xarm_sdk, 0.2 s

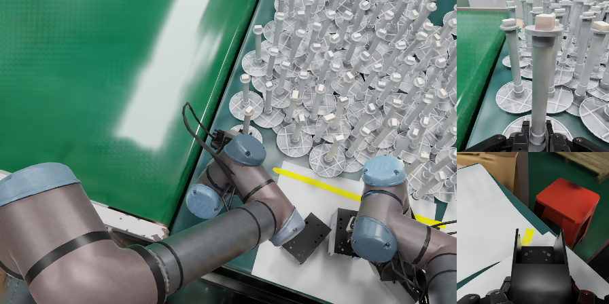R 337 -414 69, -43 -39 -82, -67 74 0, 63. L 633 -25 41, 78 -20 -60, -25 -97 0, 21. Camera 154 -44 1099, 38 5 -93, 13 -99 0
right.set_servo_cartesian([336.7, -413.9, 68.5, 179.8, -35.3, -137.8])
right.set_gripper_position(614)
left.set_servo_cartesian([633.0, -25.0, 40.9, 180.0, -53.3, -14.7])
left.set_gripper_position(205)

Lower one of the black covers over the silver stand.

right.set_servo_cartesian([337.7, -414.0, 88.8, 179.9, -35.3, -138.0])
right.set_gripper_position(230)
left.set_servo_cartesian([630.1, -25.8, 61.8, 179.9, -59.5, -14.7])
left.set_gripper_position(0)
